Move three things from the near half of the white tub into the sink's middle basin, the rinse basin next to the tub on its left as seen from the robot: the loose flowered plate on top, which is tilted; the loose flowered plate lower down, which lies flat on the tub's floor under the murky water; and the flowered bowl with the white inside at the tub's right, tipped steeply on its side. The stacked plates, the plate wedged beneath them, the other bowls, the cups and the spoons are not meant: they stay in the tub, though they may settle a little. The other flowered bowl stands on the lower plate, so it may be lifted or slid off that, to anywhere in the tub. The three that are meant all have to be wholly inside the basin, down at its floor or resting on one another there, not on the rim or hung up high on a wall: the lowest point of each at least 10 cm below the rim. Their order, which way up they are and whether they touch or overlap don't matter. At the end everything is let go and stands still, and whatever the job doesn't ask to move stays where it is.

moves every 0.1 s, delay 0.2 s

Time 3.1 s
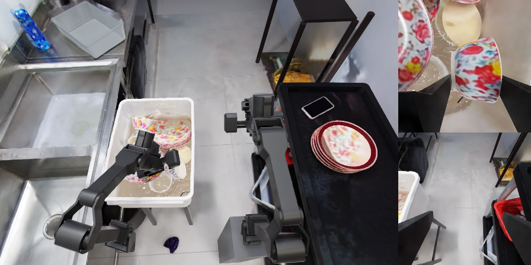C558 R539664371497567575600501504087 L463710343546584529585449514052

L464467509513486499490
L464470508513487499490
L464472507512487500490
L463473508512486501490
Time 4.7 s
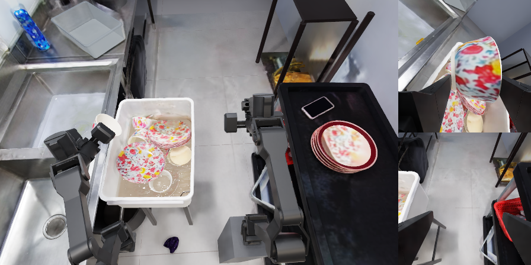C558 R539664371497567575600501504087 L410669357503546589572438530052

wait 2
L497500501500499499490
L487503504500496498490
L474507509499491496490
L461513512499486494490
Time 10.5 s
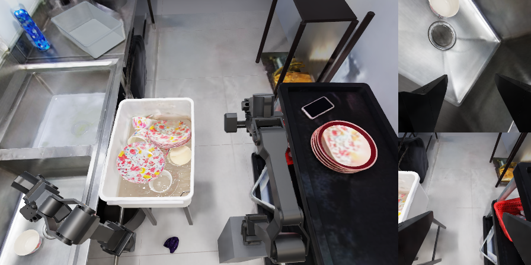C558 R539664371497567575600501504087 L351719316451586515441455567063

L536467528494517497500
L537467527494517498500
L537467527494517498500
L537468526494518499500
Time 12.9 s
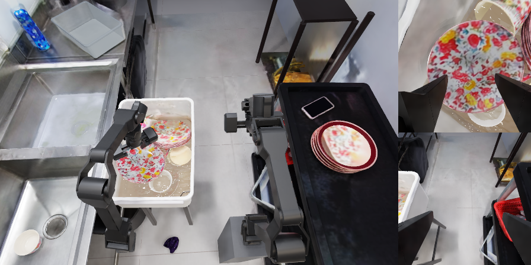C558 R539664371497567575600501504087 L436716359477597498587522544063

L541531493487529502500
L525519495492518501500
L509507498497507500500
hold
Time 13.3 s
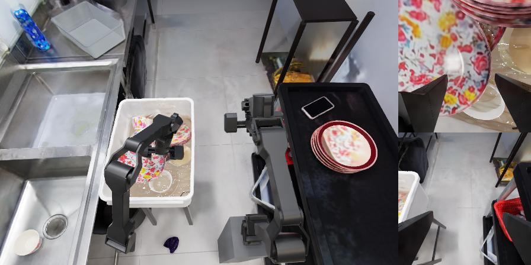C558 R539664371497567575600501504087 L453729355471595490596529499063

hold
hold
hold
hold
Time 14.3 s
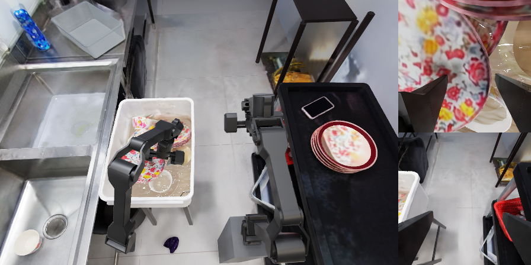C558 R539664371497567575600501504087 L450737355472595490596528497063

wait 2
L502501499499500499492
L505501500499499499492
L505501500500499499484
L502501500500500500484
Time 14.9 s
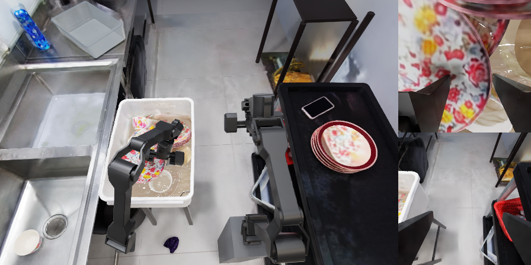C558 R539664371497567575600501504087 L451737355472595489596528497052

L500500500500500500484
L500499501500500500484
L503497500500500500492
L505495499500500500484
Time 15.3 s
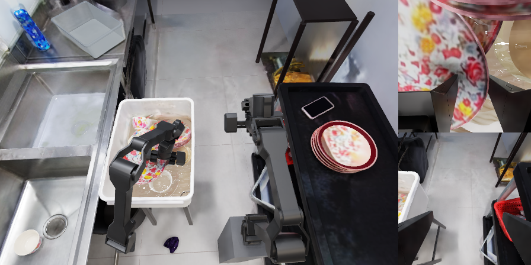C558 R539664371497567575600501504087 L452737355473596489596527497030

L505494498500500500484
L506493498500500500485
L506492496499500500489
L506489496500500499494
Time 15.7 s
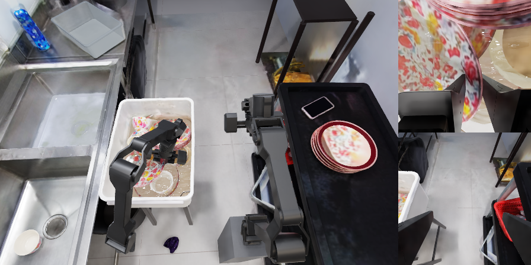C558 R539664371497567575600501504087 L453734354471595489596529497015

L504483494500500499490
L502479492500500499491
L500470489500499499491
L497463486500500500492
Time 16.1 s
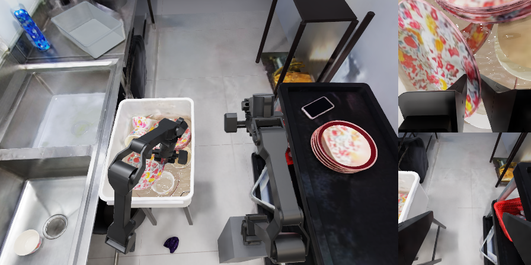C558 R539664371497567575600501504087 L455728352471595489596529497010

L495455484500500500493
L494451483500500499495
L495450486503504499500
L496453487505509500500
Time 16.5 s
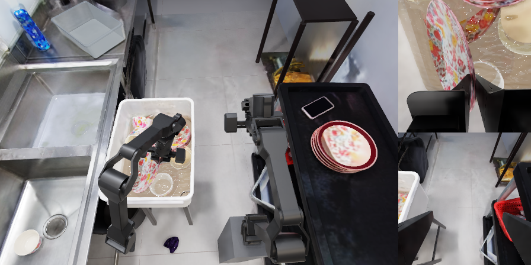C558 R539664371497567575600501504087 L453714347472595489596528498001

L497461491508513500500
L496467495509515500500
L496473497510515501499
L497475498511515501499
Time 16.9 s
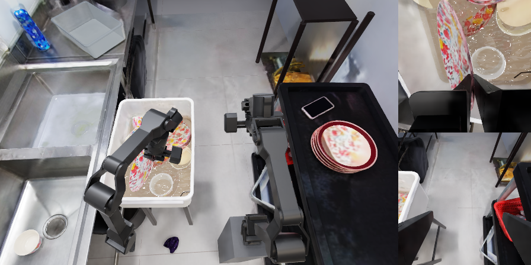C558 R539664371497567575600501504087 L451695342473596502595527485001

L495476499510515502499
L493476501510515502499
L488474504510514503499
L484472506510514503499
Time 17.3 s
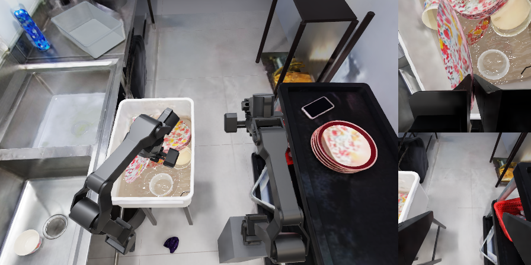C558 R539664371497567575600501504087 L449685342474594521590531470001

L477469512509515505499
L472467516508515507499
L472471516506512507499
L474475515505510506499
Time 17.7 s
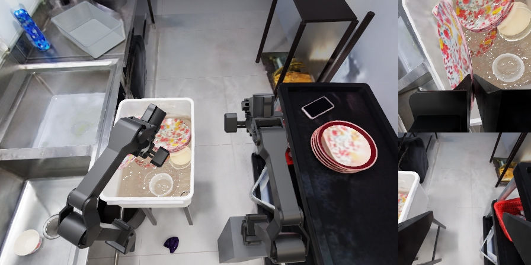C558 R539664371497567575600501504087 L441674347476589537580540456001

L485487509503505503499
L495495504
hold
hold
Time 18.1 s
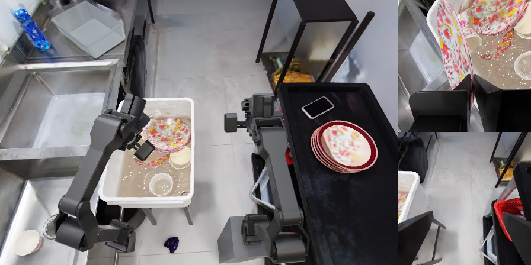C558 R539664371497567575600501504087 L434668351475586544574546451001

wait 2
L498501502
L490505507500498501499
L477511514500495503499
L464516520500493504499
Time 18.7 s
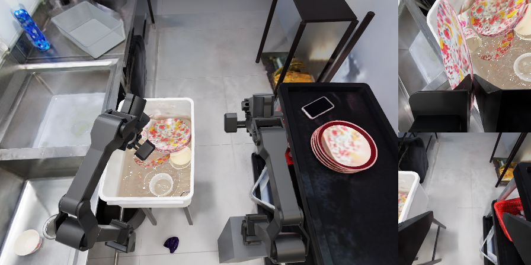C558 R539664371497567575600501504087 L433668352475586544575546452001

L451521522500492505499
L438526520500490506499
L426530515499488507499
L416532507499487507499
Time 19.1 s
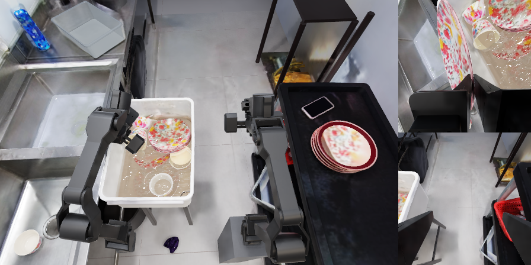C558 R539664371497567575600501504087 L415677361465584540577551461001

L408534495498487508499
L404536481497486508499
L405537468496486508499
L410536456495485508499
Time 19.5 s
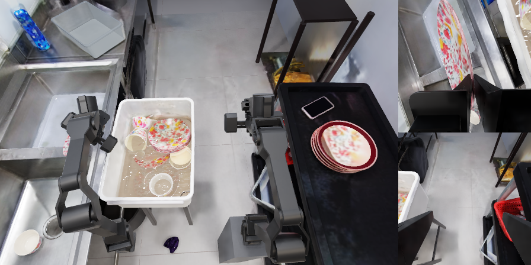C558 R539664371497567575600501504087 L380691362450581531577558474001

L418534447494486507499
L429531440494487507499
L440527438494488506499
L453524440494489505499
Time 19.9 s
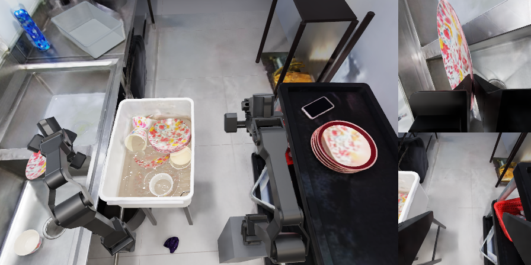C558 R539664371497567575600501504087 L346705343437576514575564485001

L465518449495491504499
L477514460496493502499
L487507476498496501499
L495503490
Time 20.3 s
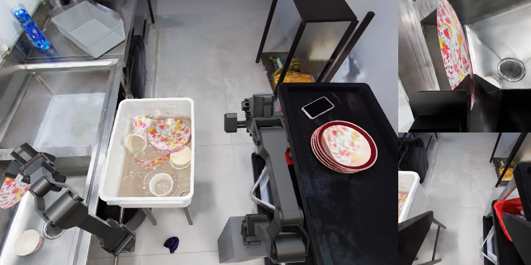C558 R539664371497567575600501504087 L330713324432573501573568489001

hold
hold
hold
hold
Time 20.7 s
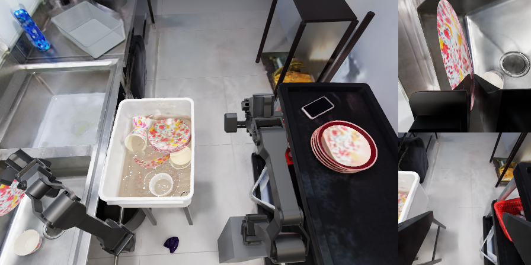C558 R539664371497567575600501504087 L329714321432573500573568490001

L498505501500501500499
L491520500500504498499
L483539499499508496499
L477555496499511495499
L478566494499513495499
L481570490500514495499
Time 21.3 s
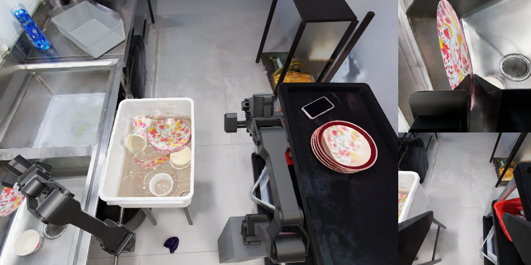C558 R539664371497567575600501504087 L323727321435576506575564483001

L487568487500514496499
L493560486501513498499
L498546488501511499499
L500529492501507500499
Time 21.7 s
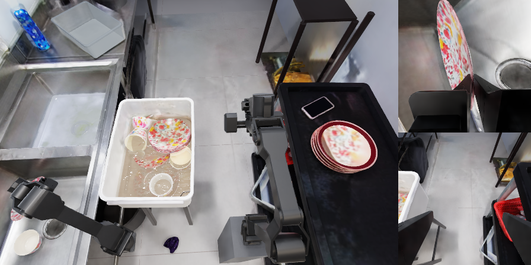C558 R539664371497567575600501504087 L318754316442580518574560469001

L500511498501503500499
hold
hold
hold
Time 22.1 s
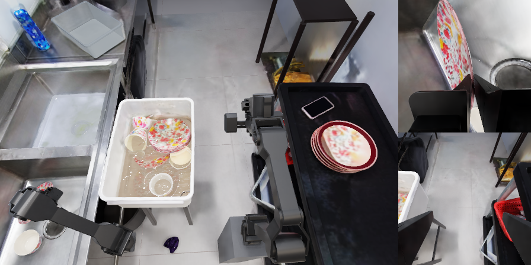C558 R539664371497567575600501504087 L318761314444580522572560465001

hold
L499512500
L500540500
L504563499
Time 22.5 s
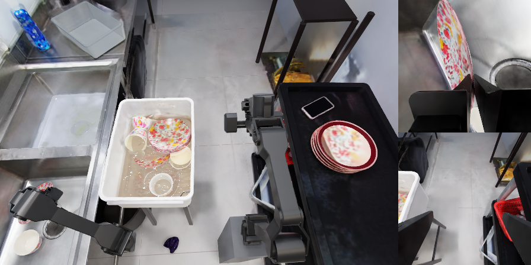C558 R539664371497567575600501504087 L317762314443579522572561466001

L507557497
L505528499500500499495
L502508499500500499494
L501502499500500499495
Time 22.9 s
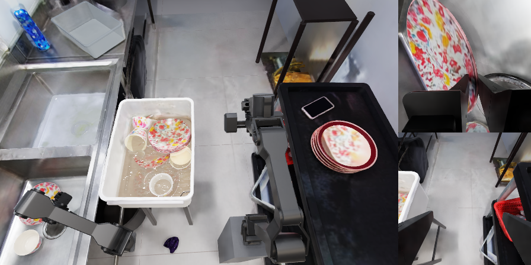C558 R539664371497567575600501504087 L319780314443579523571562466007

L502502499500500499495
L502503499
L502503499
L502502499
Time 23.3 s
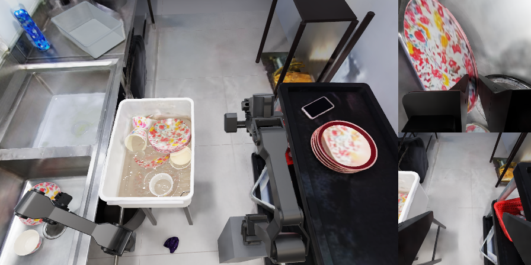C558 R539664371497567575600501504087 L318780314443579523571561466007

hold
L501501499
hold
R494503502499498500500
R476511507495491499500
R451522511491481498500
R428533511487473497500
R409544504484467496500
R398552492483463495500
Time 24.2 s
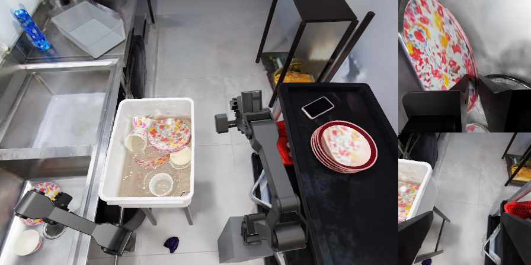C558 R522673375483575564597500526087 L319780314443579523571561466007

R394557477482462494500
R399558464483463494500
R409557454485465494500
R426552451487470494500
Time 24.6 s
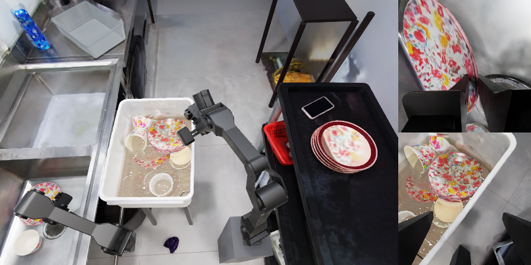C558 R481695369463589528572508569087 L319781314443579523571561466007

R446540457490477495500
R469524473494486497500
R488510489498495499500
R498502499
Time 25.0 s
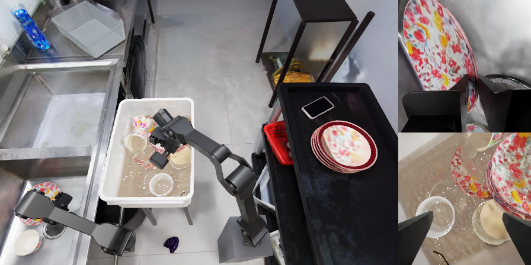C558 R457712354463593502546516587087 L319781314443579523571561466007

hold
hold
hold
hold
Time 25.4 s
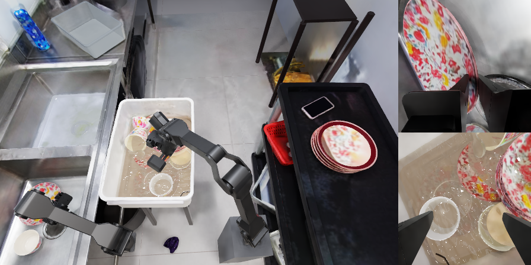C558 R457712353463593502545516588087 L319781314443579523571561466007

hold
R500522487495497495500
R501560464487493487500
R504571456486492484500
R504541473492495490500
R501509494498499498500
R500499503
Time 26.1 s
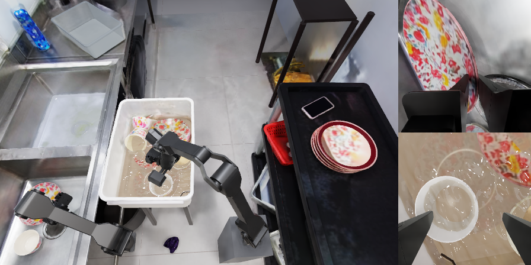C558 R457733340479597485541523588087 L319781314443579523571561466007

hold
hold
hold
hold
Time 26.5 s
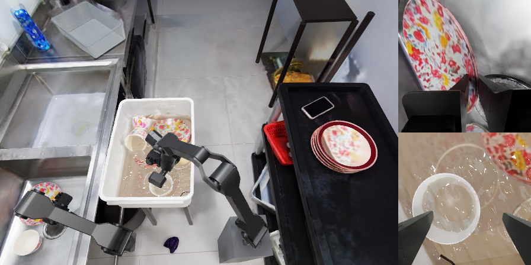C558 R458732341478596485542523588087 L319781314443579523571561466007

R499501501498500497492 L504501499500500501537
R498504502496500495492 L507501498499500501537
R498508502497500496484 L510500496499500500530
R500512502499500498484 L509495497500500501508
R499514504500500500484 L509491497
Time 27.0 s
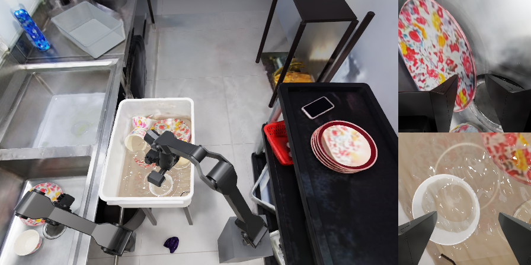C558 R457734341483597481543525587070 L322782313444580522572560465047

R500514503500500500484 L509490497
R501510503500500500484 L507487498
R501506502500500500484 L506486499
R501503502500500500484 L504484502501499500500
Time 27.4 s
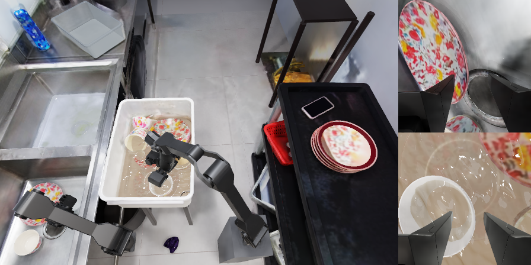C558 R457738343482597482543524587040 L326779311444580522572560466044

R501502501500500500484 L504485503502498499500
R495501501500500500490 L504485504502498498500
R490500501501500501485 L504485505503498498500
R486500501501500501496 L503485505503498498500
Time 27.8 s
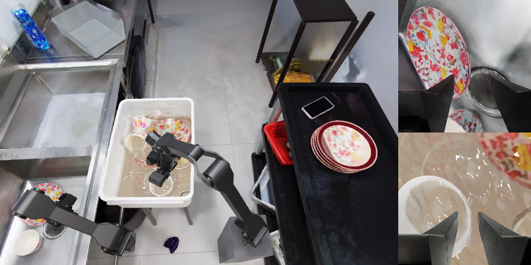C558 R457739343482597482542524587004 L328774311445581522574559468044

R486502501501500501500 L504486505502498498500
R486501502501500502500 L503485505502498498500
R487502501501500502500 L503485505502497498500
R487502501501500501499 L503485506503497498500
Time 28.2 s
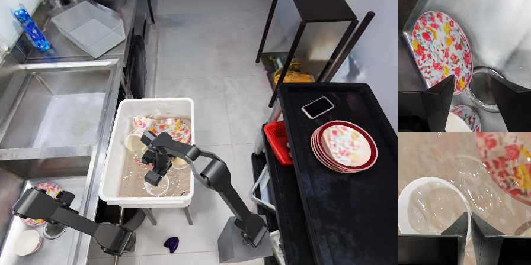C558 R451739344480597484541524588001 L330769313448582523577557472044

R487502500502500501499 L503485505503497498500
R487502500 L503485506502498498500
R487502500501500501499 L504486506502498497500
R487502501501500501499 L503485507502498497500
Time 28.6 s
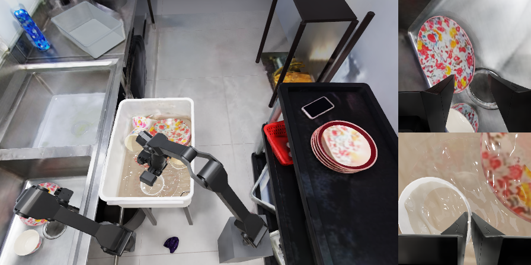C558 R446739345478596485541523589001 L332764314450584522581555477044

R487503501501500501499 L503484506503497497500
R486502502502500502499 L502484506503497498500
R487502501 L503485506502497498500
R487502501501501501499 L503486507502498498500
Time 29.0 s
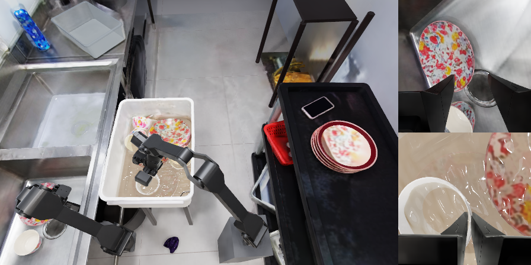C558 R440739345476596487540522589001 L334759316453586522584551482044

R487501501501501501499 L502485506502497497500
R487501501501500501499 L502485506503497497500
R486502501501500501499 L502484507502497498500
R486502501502500501499 L503485507502497498500
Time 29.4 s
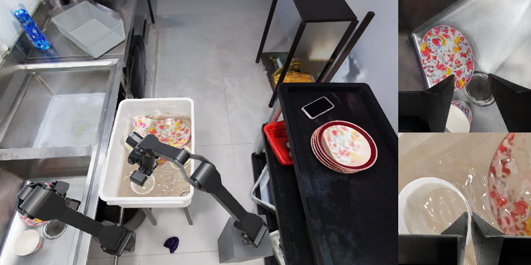C558 R435739346474596489540521589002 L336754318457587522587547486044

R487502501502500501499 L503484507502497498500
R497481506503500504499 L509474511503494495500
R507459512504500506499 L515462516504492493500
R517451521506500507499 L522457518504491494500
